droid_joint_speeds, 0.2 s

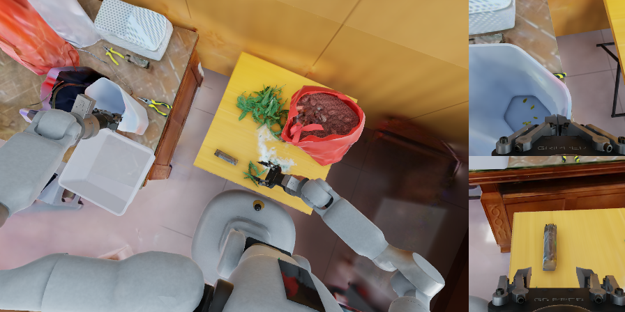R joints -39 61 -50 88 18 -21 -21, 292 117 156, 6 71 -71, 100 -9 -1, 56. L joints 35 20 51 -92 -80 19 22, 293 630 333, 36 -4 -93, -15 -99 -2, 2. Camera 241 190 1271, 6 2 -100, 35 -93 0

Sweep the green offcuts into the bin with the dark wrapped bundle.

[0.00, 0.00, 0.00, 0.00, 0.00, 0.00, 0.00, 0.45, 0.26, -0.14, -0.06, 0.16, -0.05, -0.16, 0.00, 1.00]
